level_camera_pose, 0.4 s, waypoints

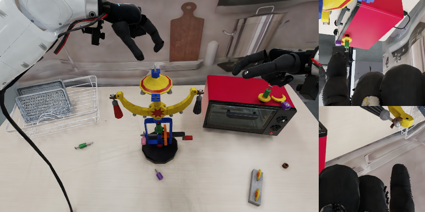R 207 284 366, -96 26 -8, -6 -50 -87, 50, tips -22 -122 197, -13 -192 195, -4 -127 90, 6 -125 86, 10 -127 69. L -39 238 426, 34 87 -35, 73 -1 68, 35, tips -31 135 191, -24 175 184, -11 134 94, -1 132 80, 10 126 67. Camera 697, -2 72 69, 100 3 0
R552571341404526492494450413050t500500500i500500500m500500500r500500500l500500500 L490560356534587465573499568035t500500500i500500500m500500500r500500500l500500500

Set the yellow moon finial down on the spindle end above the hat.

R566577346413548494478450417047t502499500 L490560356534587465573499568038
